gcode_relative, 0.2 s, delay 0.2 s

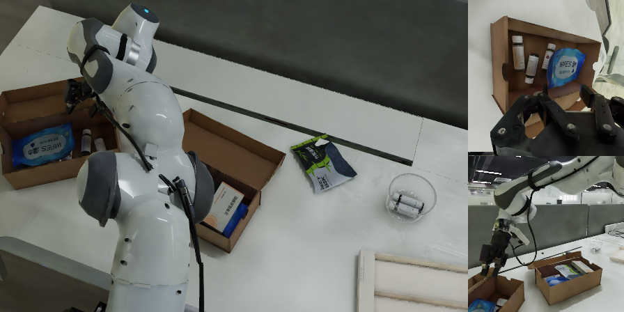R 583 472 147, -40 46 -79, -51 60 61, 53. Camera -11 -160 1253, 47 17 -86, 34 -94 0

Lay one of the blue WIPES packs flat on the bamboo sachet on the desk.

G91 G1 X-6.5 Y6.6 Z-19.9 A0.6 B0.6 C0.4 S53.4
